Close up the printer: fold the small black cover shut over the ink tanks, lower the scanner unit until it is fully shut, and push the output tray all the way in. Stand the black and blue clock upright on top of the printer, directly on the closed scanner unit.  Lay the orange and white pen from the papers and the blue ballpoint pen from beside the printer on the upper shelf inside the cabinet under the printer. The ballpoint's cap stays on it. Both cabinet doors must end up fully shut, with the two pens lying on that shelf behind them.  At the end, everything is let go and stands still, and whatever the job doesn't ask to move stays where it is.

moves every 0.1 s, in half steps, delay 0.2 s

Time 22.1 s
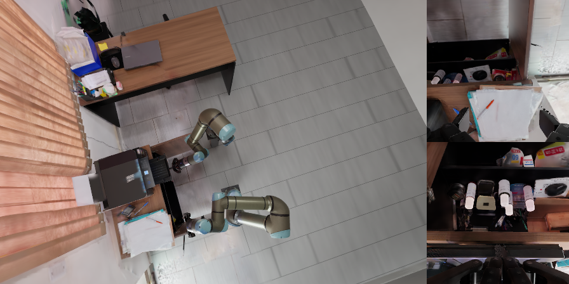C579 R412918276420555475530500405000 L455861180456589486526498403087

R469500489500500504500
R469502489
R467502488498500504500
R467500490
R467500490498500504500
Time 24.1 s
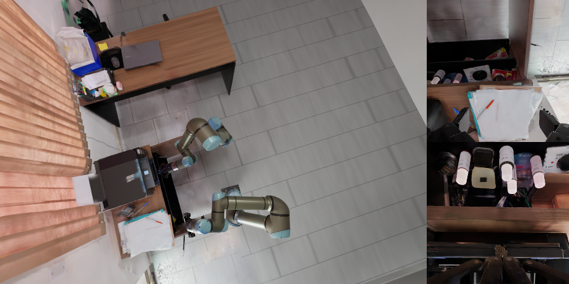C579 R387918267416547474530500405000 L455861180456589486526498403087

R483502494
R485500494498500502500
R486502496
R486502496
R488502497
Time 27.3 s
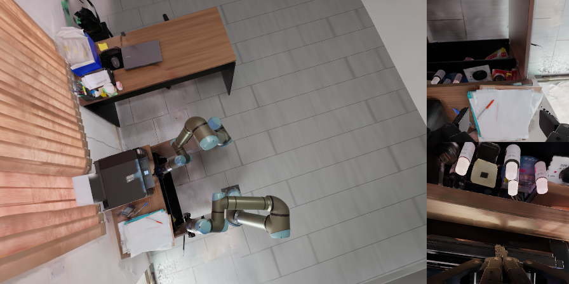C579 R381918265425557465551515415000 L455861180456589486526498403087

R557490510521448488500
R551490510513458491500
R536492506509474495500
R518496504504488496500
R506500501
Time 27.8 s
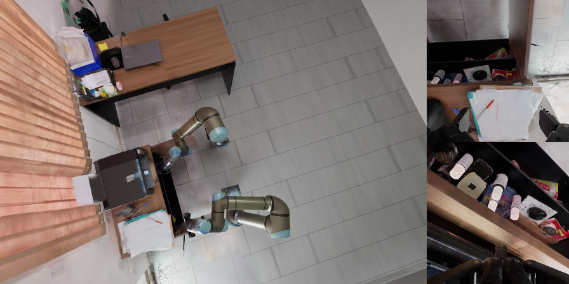C579 R392916267447570451580521443000 L455861180456589486526498403087

hold
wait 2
R497502508
R489508531504500498500
R479518564511500495500
R473528598517498490500
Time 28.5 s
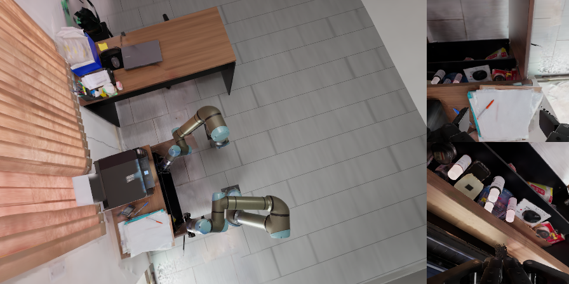C579 R392917268448571452581521445000 L455861180456589486526498403087

R474536626517496488500
R480540647518496484500
R490542662516494482500
R501542667512494479500
R518540667508494481500
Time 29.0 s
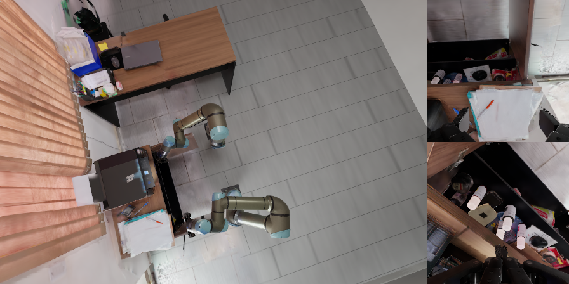C579 R386924297457582461584520449000 L455861180456589486526498403087

R531534656502494482500
R542528644498494484500
R548522628492494485500
R550516610487496489500
R550510590485498492500
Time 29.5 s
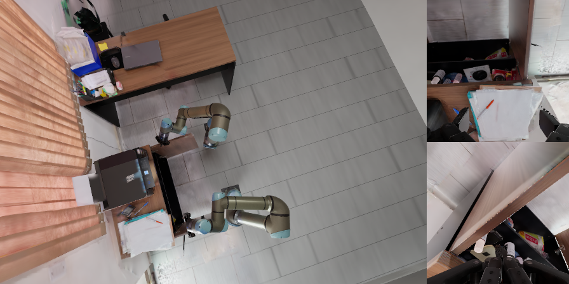C579 R393932331471587460588508454000 L455861180456589486526498403087

R544506571486500496500
R538504553488500499500
R528502537490500501500
R518502520494502499500
R507502509
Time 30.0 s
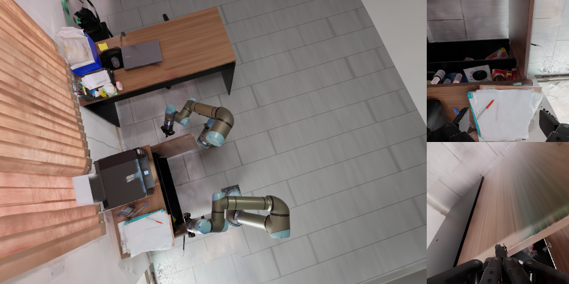C579 R402933347474583451589501454000 L455861180456589486526498403087

hold
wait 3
L492500503
L467498510506502501500
L429494522512506503500
L392494532517510506500
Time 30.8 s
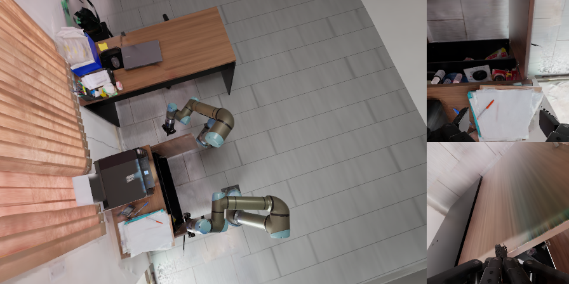C579 R403933349474583451589500454000 L453862181456589487526498403087

L359496539519514508500
L329504539523516509500
L305514537527518511500
L287530531529520513500
L282546522530522517500
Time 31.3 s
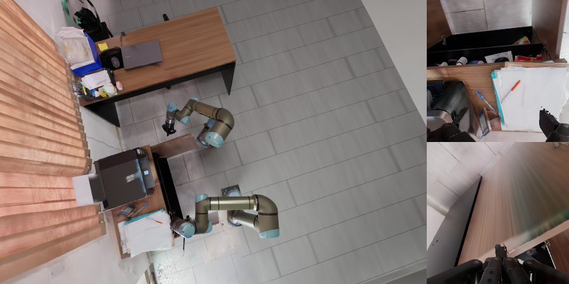C579 R403933349474583451589500454000 L420862189450587507515516402087

L281562512528524519500
L293580499528524521500
L306594488526524521500
L331608479526522523500
L356612474524522523500
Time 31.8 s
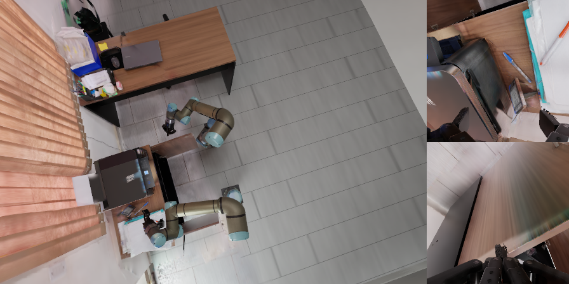C579 R403933349474583451589500454000 L373876191442574535493538408087

L386614471520520522500
L411608472516518520500
L436594475512514517500
L458574479511510513500
L477546485505506507500
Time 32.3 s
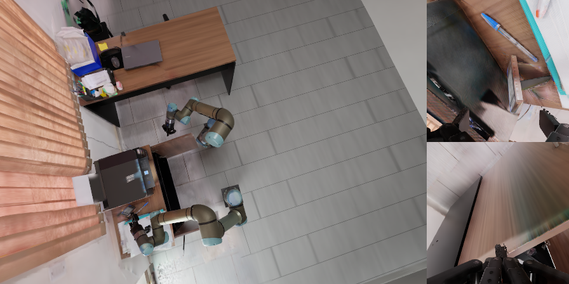C579 R403933349474583451589500454000 L347901186438557554473549417087

L491522493
L496504498
hold
hold
hold
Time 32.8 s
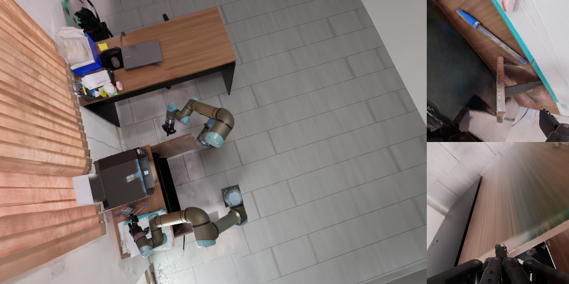C579 R403933349474583451589500454000 L344906184438554557469550419087

L493508505500500500486
L487514511500500500486
L480518518500500500475
L478516518500500500488
L478518520500500500480
L480518518500500502491
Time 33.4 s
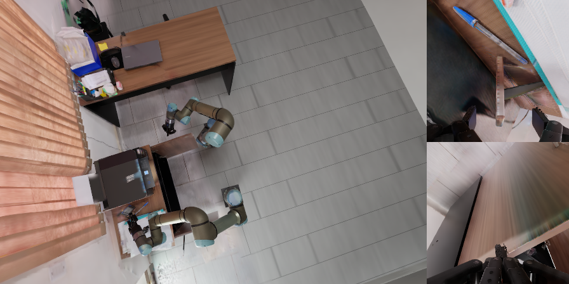C579 R403933349474583451589500454000 L341909186438554557469550419061

L482516518500500502492
L482514516
L484512514
L489510511
L493506507500500500491
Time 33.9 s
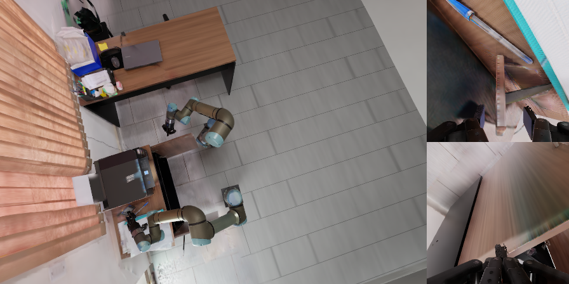C579 R403933349474583451589500454000 L337912190437554557469549419052

L496504504500500500491
L496502502500500500460
L498500502500500500460
L498500502500500500460
L500500502500500500477
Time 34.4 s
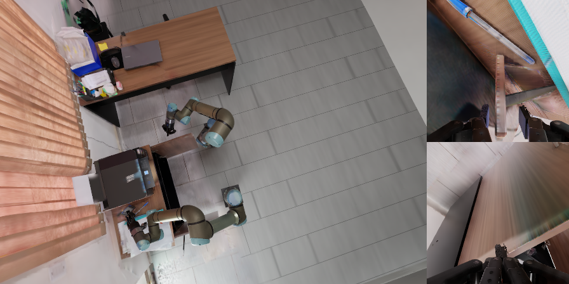C579 R403933349474583451589500454000 L336913191437553557469549419023

L500502500500500500488
L500502500500500500488
L500502500500500500488
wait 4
L500496500
L502490500
L502480500
L504468502
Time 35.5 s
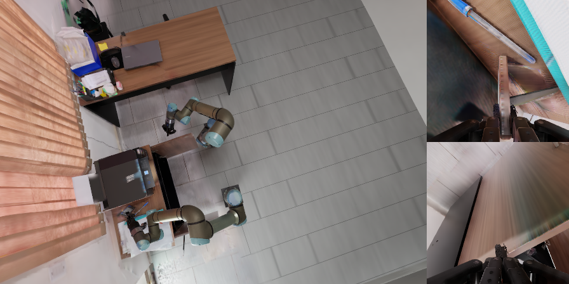C579 R403933349474583451589500454000 L336913191438553557469550419013

L504460502
L502458502
L502460504
L502460504
L502462504
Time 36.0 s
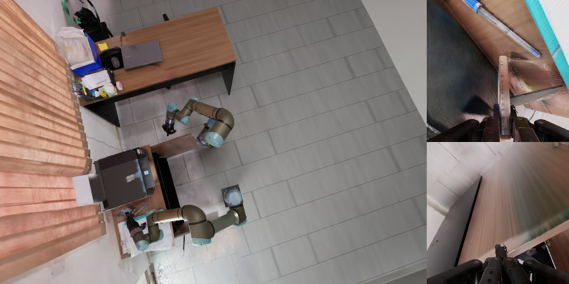C579 R403933349474583451589500454000 L337907191438554557469550419013

L502464502
L502474502
L500482502
L500490502
L500490502
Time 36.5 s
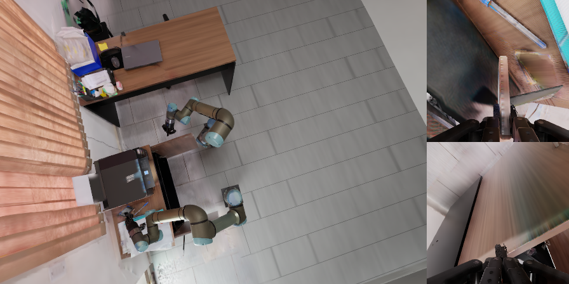C579 R403933349474583451589500454000 L337903192438554557469550419013

L500490500
L500490500
L500492500
L500494502
hold
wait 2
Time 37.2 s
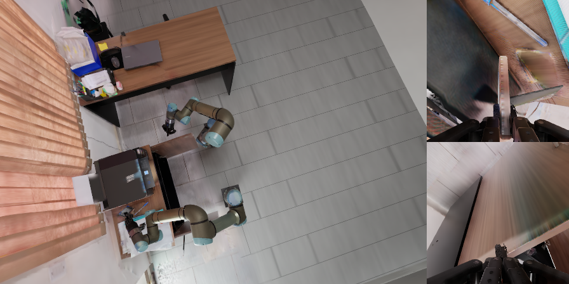C579 R403933349474583451589500454000 L337902192438554557469550419013

hold
L508446501496502504490
L532332504487510513490
L563232509477516522490
L551300508482512518490
L544368507487508513490
L518458500496502504490
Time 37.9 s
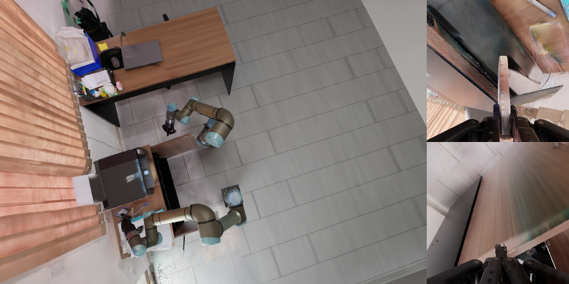C579 R403933349474583451589500454000 L346866193436553556458537417013

L514466502
hold
L500506498
L500506498
L500506498
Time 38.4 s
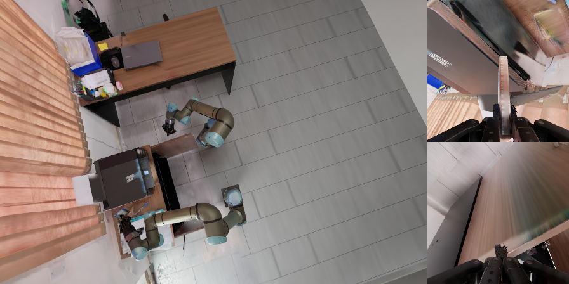C579 R403933349474583451589500454000 L348860194436552556456535417013

L500506498
L500506500
L498504500
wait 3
L500500556502512496490
L508498680508536487490
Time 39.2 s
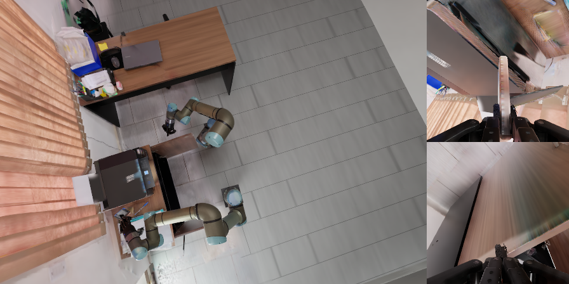C579 R403933349474583451589500454000 L348861193436553556457535417013

L524494788514558479490
L522494716512544485490
L524494646509530491490
L510498553502512496490
L509496543502508498490
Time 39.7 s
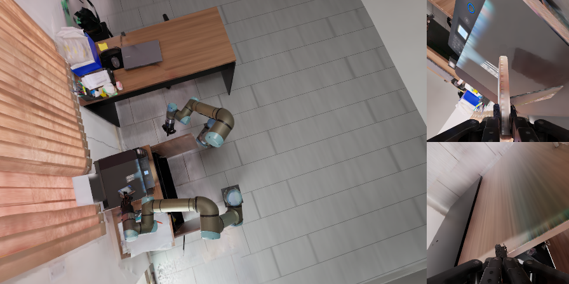C579 R403933349474583451589500454000 L351860232459553574440546434013

hold
hold
hold
L500510498
L500520498
